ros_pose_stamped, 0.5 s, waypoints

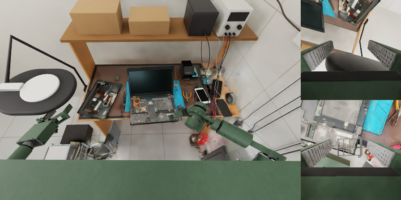R 537 -180 50, 35 14 -93, 36 -93 -1, 85. L 447 435 303, 93 -1 -36, -10 96 -28, 85. Base. Camera 117 0 866, 56 0 -83, 0 -100 1
right_pose: {position: {x: 0.5373, y: -0.1798, z: 0.0498}, orientation: {x: -0.965, y: -0.180, z: -0.187, w: 0.040}}
right_gripper: {position: 0.0852}
left_pose: {position: {x: 0.4474, y: 0.4354, z: 0.3035}, orientation: {x: -0.121, y: 0.815, z: -0.087, w: 0.561}}
left_gripper: {position: 0.0852}
base: {forward: 0.0000, left: 0.0000, turn_left: 0.000}

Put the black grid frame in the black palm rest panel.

right_pose: {position: {x: 0.5363, y: -0.1796, z: 0.0240}, orientation: {x: -0.963, y: -0.191, z: -0.186, w: 0.037}}
left_pose: {position: {x: 0.4474, y: 0.4355, z: 0.3036}, orientation: {x: -0.121, y: 0.815, z: -0.087, w: 0.561}}
